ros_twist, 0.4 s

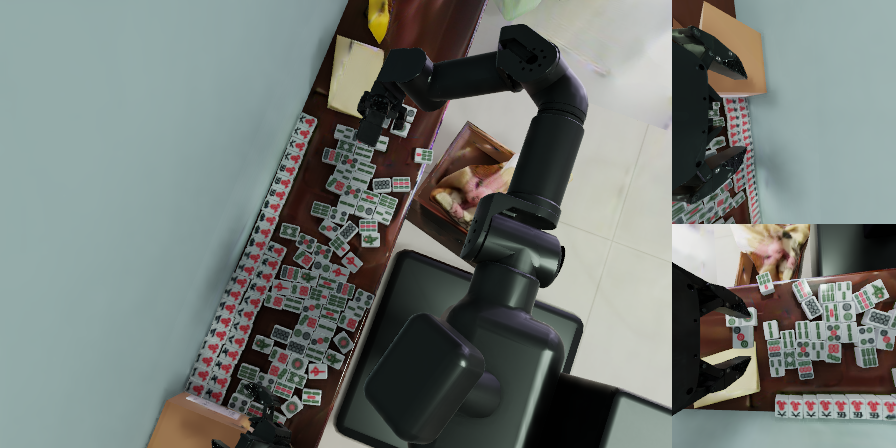R 299 -522 81, 0 0 -100, 100 -5 0, 45. L 375 224 268, 81 -12 -57, -14 -99 1, 82. Camera 231 -30 1489, 5 -14 -99, -93 -36 0

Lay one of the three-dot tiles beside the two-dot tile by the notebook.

right_twist: {linear: {x: -0.056, y: -0.103, z: -0.007}, angular: {x: 0.00, y: -0.01, z: 0.05}}
right_gripper: {position: 0.034}
left_twist: {linear: {x: 0.000, y: 0.000, z: 0.000}, angular: {x: 0.00, y: 0.00, z: 0.00}}
left_gripper: {position: 0.082}
